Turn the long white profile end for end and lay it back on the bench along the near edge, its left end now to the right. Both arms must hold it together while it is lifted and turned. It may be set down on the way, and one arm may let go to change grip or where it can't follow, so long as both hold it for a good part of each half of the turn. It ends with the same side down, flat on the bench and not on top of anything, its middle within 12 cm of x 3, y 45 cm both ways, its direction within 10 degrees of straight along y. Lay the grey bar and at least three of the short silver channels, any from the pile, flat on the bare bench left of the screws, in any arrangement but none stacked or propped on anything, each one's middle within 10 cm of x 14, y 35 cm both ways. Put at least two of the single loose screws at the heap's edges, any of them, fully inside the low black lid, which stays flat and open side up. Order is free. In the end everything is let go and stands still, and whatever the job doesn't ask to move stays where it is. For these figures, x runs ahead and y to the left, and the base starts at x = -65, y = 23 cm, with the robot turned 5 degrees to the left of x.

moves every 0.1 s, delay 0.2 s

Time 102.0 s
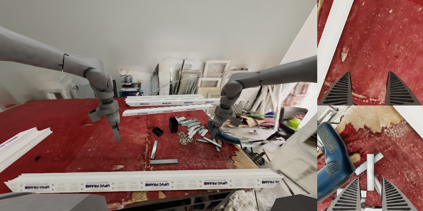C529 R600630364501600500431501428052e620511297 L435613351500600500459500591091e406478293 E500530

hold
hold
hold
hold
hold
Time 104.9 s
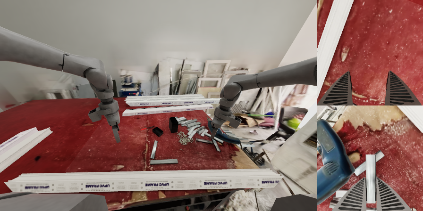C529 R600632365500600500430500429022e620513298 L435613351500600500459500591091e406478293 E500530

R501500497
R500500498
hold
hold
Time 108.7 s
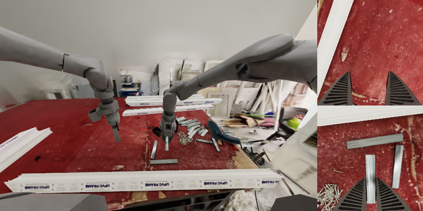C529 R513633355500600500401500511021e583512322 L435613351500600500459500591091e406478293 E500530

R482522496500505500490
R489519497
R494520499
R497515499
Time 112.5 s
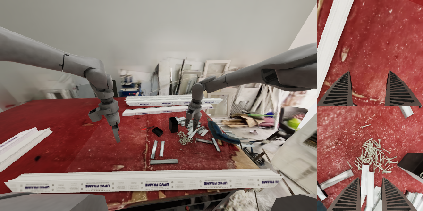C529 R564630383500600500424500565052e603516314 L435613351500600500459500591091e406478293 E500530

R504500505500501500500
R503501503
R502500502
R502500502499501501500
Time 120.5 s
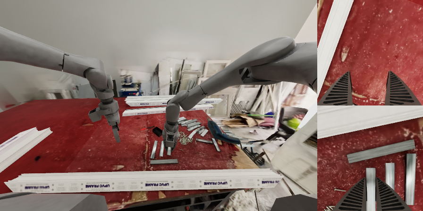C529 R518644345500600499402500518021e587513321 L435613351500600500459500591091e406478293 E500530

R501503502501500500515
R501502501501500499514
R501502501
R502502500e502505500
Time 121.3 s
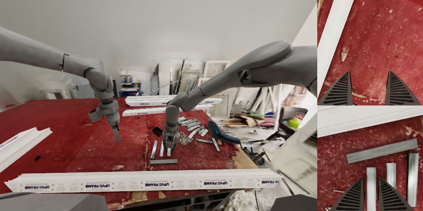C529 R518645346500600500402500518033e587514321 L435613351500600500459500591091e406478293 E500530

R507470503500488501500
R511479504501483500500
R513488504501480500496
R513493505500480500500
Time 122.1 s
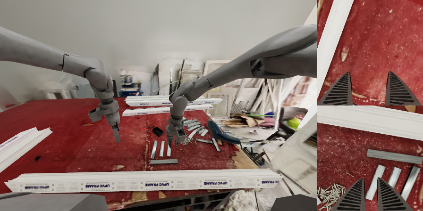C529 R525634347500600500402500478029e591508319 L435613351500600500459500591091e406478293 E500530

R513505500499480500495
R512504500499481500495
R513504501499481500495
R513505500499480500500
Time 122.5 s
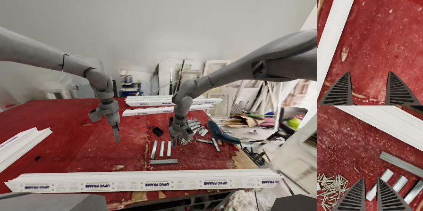C529 R530634348500600500413500451025e593510318 L435613351500600500459500591091e406478293 E500530

R514505500499481500492
R514505499499481500493
R513505498499482500500
R511505496499485500500
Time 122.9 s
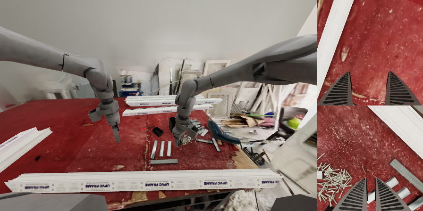C529 R534635349500600501430500429017e595513318 L435613351500600500459500591091e406478293 E500530

R509505496499488500500
R506503496499493500500
R505503497499494500500
R505503499500492500500e500494499
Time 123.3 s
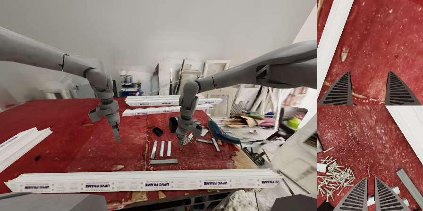C529 R538636350500600501445500417015e597516317 L435613351500600500459500591091e406478293 E500530

R506503498500491499500e500491499
R505500502500490500500
R503501501500493500500
R503501499
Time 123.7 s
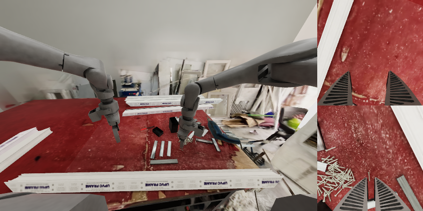C529 R540637349500600500455500411015e598515317 L435613351500600500459500591091e406478293 E500530

R502501499e499494499
R502501500e499494499
hold
hold
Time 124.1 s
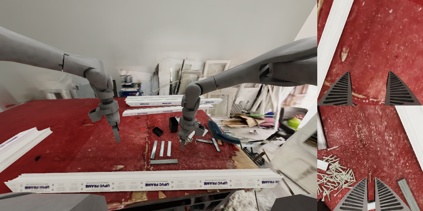C529 R541638349500600500458500409015e598514317 L435613351500600500459500591091e406478293 E500530

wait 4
R501508500500499500500
R501514500500497500500
R501517500500497500500
R500512500
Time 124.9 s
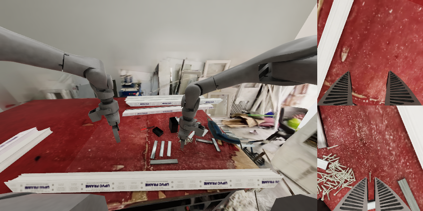C529 R541639349500600500460500408015e597514317 L435613351500600500459500591091e406478293 E500530

R501510501
R501509501
R502509501e497500501
R502508502e497500501
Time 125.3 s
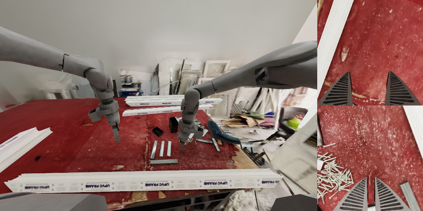C529 R540643349500600499461499408015e597516317 L435613351500600500459500591091e406478293 E500530

R499505504
R500504503
R500505501
R501506502
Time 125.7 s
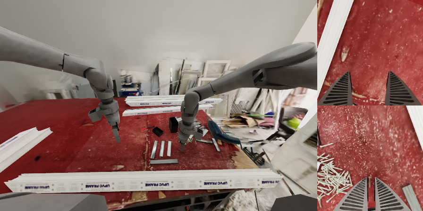C529 R541646349500600499462499408015e596516318 L435613351500600500459500591091e406478293 E500530

R502505502
R502503502
R502502503
R502502503
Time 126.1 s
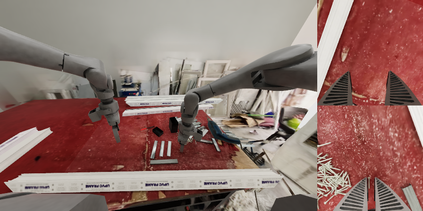C529 R540647348500600499461499408015e596517318 L435613351500600500459500591091e406478293 E500530

R502502503
R502502502
R502502502
R502502503
R502502503
R502502502
R502502502
R502502503
R502502503
R502502502
R502502502501500500484
R502502503501500499484
R502502502
R502502501
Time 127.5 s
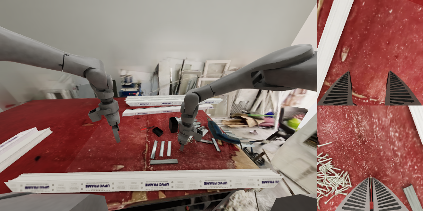C529 R540647349500600500461499408004e596517318 L435613351500600500459500591091e406478293 E500530

R502501501
R502498501
R502496501
R502487501
R501479501
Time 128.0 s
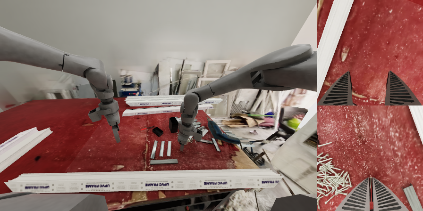C529 R541647349500600500461500408004e596517318 L435613351500600500459500591091e406478293 E500530

R500475502
R501476502
R501485502
R501493501
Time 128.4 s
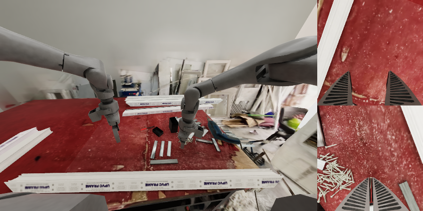C529 R541640349500600500461500408004e596513317 L435613351500600500459500591091e406478293 E500530

R500498500
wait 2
R495499504500506500496
R490498509501512500496
R488500515502516500496
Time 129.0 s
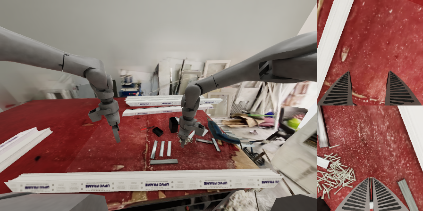C529 R541638349500600500461500408004e597511317 L435613351500600500459500591091e406478293 E500530

R486500515502518500496
R484500517502519500496
R484500518502518500496
R485501518502518500496
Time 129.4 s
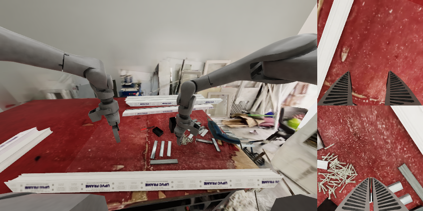C529 R535636353500600501440501420004e592512319 L435613351500600500459500591091e406478293 E500530

R485501517502519500496
R486501517502519500496
R486501517502519500496
R485501517502519500496
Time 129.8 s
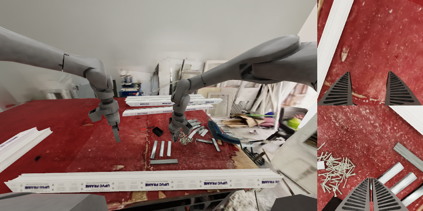C529 R528636359500600503421501439004e586512321 L435613351500600500459500591091e406478293 E500530

R485501517502519500496
R486501517502519500496
R486501516502519500496
R486501516502519501496
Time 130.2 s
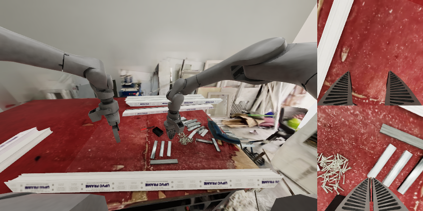C529 R522635365500600505407501462004e581513323 L435613351500600500459500591091e406478293 E500530

R486502516502519501496e493512503
R486501516501519501496e492514503
R485502514501519501496
R485501515501519501496
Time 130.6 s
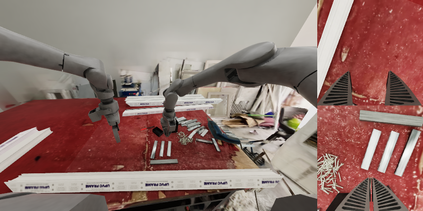C529 R515635371500600507401500489004e578516324 L435613351500600500459500591091e406478293 E500530

R484501515501519501496
R485501515502520501496
R485501514502520501496
R484500514501519501496
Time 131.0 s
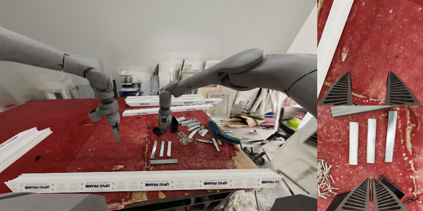C529 R510635376500600508401499512004e574519325 L435613351500600500459500591091e406478293 E500530

R484501514501519502496
R491502508501511501496
R493502507501510500496
R491500508500512501496
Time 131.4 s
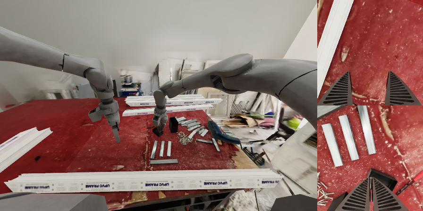C529 R503635382500599510408496540004e568522326 L435613351500600500459500591091e406478293 E500530

R490500508501512501496
R495502504500507500496
R496502503500506500496
R496501504500506501496
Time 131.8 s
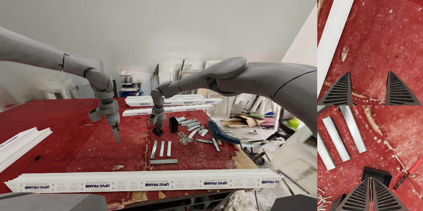C529 R500634385500599511415494552004e564524326 L435613351500600500459500591091e406478293 E500530

R495501503500506501496
R496501503500506501496e492498499
R496501503500506500496e491498499
R496498507501505500496
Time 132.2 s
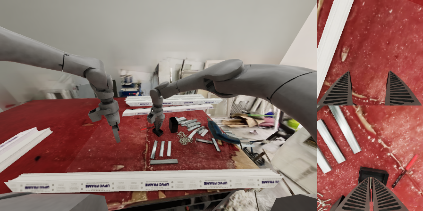C529 R498635387500599511419493559004e562526326 L435613351500600500459500591091e406478293 E500530

R496498505501505500496
R498500501
hold
hold
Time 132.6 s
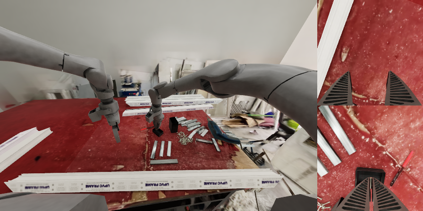C529 R496634389500599512423492564004e559526325 L435613351500600500459500591091e406478293 E500530

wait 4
R503511502
R505522504
R504526504
R502524502
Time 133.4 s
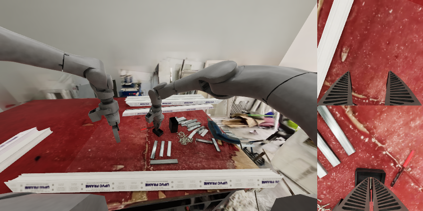C529 R497637389500599512424492565004e559527325 L435613351500600500459500591091e406478293 E500530

R501514501500499500514
R501506500500499500512
R501501501501499500510
R501501502
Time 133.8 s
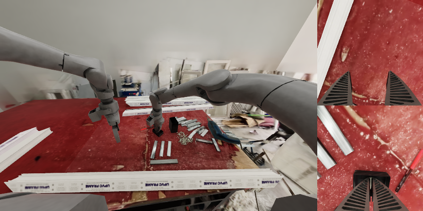C529 R497644389500599511424492565009e557533325 L435613351500600500459500591091e406478293 E500530

R503501502
R503500503
R504484500
R506469498500499499500
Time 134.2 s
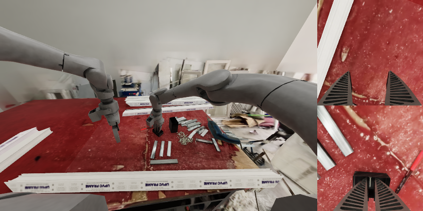C529 R497644389499599511424492565014e558532325 L435613351500600500459500591091e406478293 E500530

R518471494500496499500
R530482492500493499500
R534489491499493499500
R535493492499493500500
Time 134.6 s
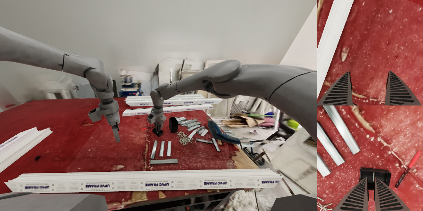C529 R501637386500599511422493562014e563525325 L435613351500600500459500591091e406478293 E500530

R536497491499492500500
R538499490499491499500
R523498494500495499500
R522498493500495500500
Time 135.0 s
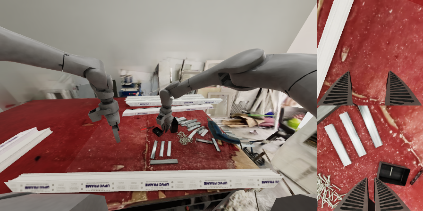C529 R515635382500600508416495554014e576518325 L435613351500600500459500591091e406478293 E500530

R530500491499493500500
R538500489498492499500
R522499494499495500500
R522499493500495500500e521500492
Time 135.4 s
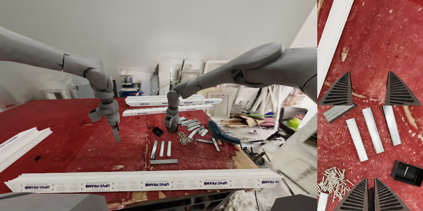C529 R525636378500600507412497547014e584515322 L435613351500600500459500591091e406478293 E500530

R530500490499493500500e527501489
R536501487498492500500
R524500492499495500500
R522499492499495500500
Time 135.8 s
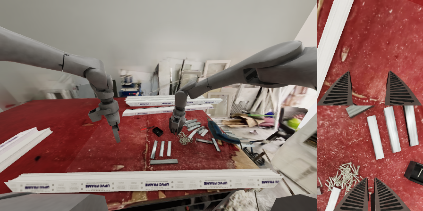C529 R536636375500600505408498539014e593515319 L435613351500600500459500591091e406478293 E500530

R529500490499492500500
R536501487499491500500
R522499492499495500500
R521499492499495500500
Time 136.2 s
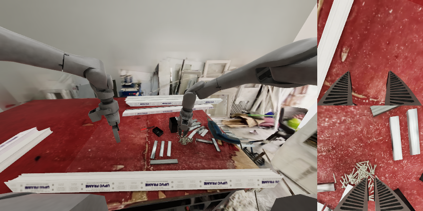C529 R547637371500600504405499531014e600514315 L435613351500600500459500591091e406478293 E500530

R529500490499493500500e520504486
R534500488499493500500e523505484
R522500490499496501500
R518501491498496500500
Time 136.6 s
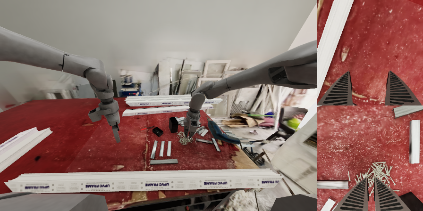C529 R557637368501600503403500523014e606514311 L435613351500600500459500591091e406478293 E500530

R518500492499495500500
R518500494499496500500
R514500495499497500500
R512500496
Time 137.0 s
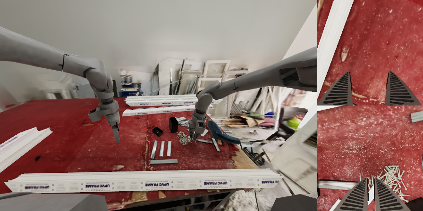C529 R565638365500600501402500517014e611515308 L435613351500600500459500591091e406478293 E500530

R511499497500498500500
R508499497
R507500496500498500500
R507500496
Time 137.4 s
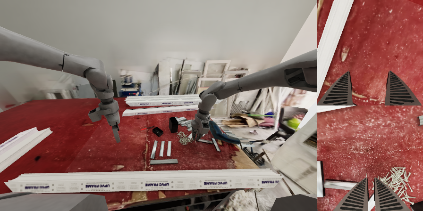C529 R569638363500600500401500515014e613515306 L435613351500600500459500591091e406478293 E500530

R506500496500498500500
R506500497499497500500
R504500497
R503500499e503503497
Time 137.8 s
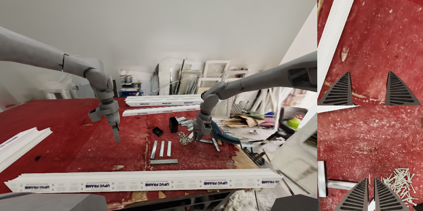C529 R571638363500600500401500513014e614515305 L435613351500600500459500591091e406478293 E500530

R501500498e503503497
R503501498
R502501498
R502501498
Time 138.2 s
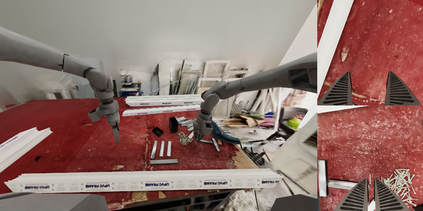C529 R571637362500600500401500512014e614516305 L435613351500600500459500591091e406478293 E500530

R502500499
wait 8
R500508501
R500515502500499500500
R499517502
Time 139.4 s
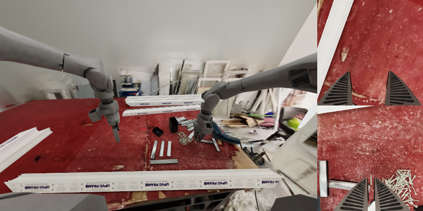C529 R572638362500600499401500511014e614516305 L435613351500600500459500591091e406478293 E500530

R498511501
R498509501
R498508502
R499508501
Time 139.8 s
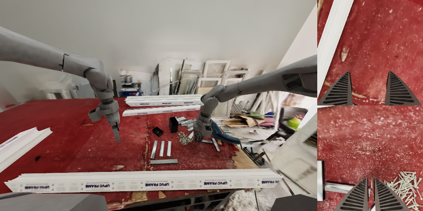C529 R572643362501600499401501510014e613518306 L435613351500600500459500591091e406478293 E500530

R499507501
R498506501
R498504502
R498504502
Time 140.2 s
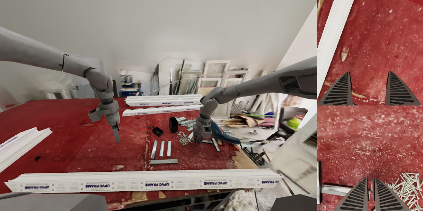C529 R572646362501600499401501510014e613520306 L435613351500600500459500591091e406478293 E500530

R499505502
R499504501
R499503501
R499502502
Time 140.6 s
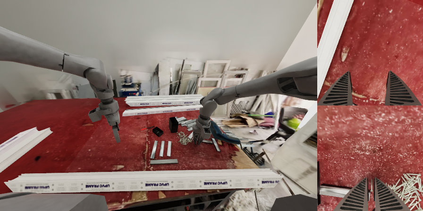C529 R572647362500600499401501510014e613521307 L435613351500600500459500591091e406478293 E500530

R499502502
R499502501
R499502501
R499502501
R499502501
R499502501
R499502501
R499502501
R499502501
R499502501
R499502502
R499502501501500501485
R499502501501500501485
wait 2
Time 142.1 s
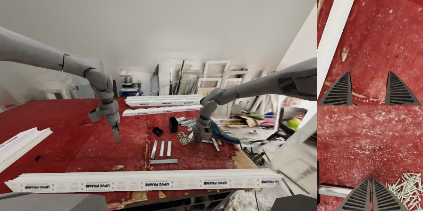C529 R573645360500600500401500512002e612519303 L435611350500600500460500592091e405476293 E500530

hold
R499498500
R499495500
R499487500
R499480499
R499477499
